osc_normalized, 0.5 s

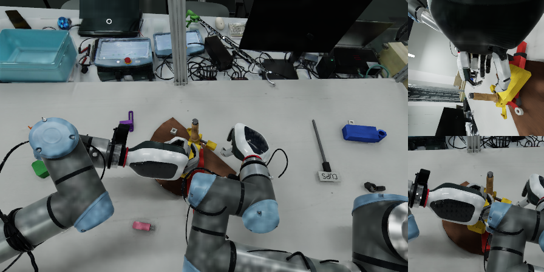R 556 -167 146, 34 62 -71, 86 -51 -3, 33, tips -29 112 190, -30 159 191, -52 159 185, -19 106 114, -62 116 85. L 517 -13 193, 46 -23 -86, 45 89 0, 72, tips -66 -88 183, -64 -177 187, -84 -159 173, -37 -102 119, -79 -117 77. Camera 186 -29 844, 50 -7 -86, -6 -100 5

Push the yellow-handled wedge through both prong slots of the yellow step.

[0.007, 0.017, -0.070, 0.402, 0.380, -0.152, 0.24, 0.000, 0.000, 0.000, 0.000, 0.000, 0.000, 0.000, 0.000, 0.000, 0.000, 0.000, 0.000, 0.000, 0.000, 0.000, 0.000, 0.000, 0.000, 0.000, 0.000, 0.000, -0.52, 0.000, 0.000, 0.000, 0.000, 0.000, 0.000, 0.000, 0.000, 0.000, 0.000, 0.000, 0.000, 0.000, 0.000, 0.000]
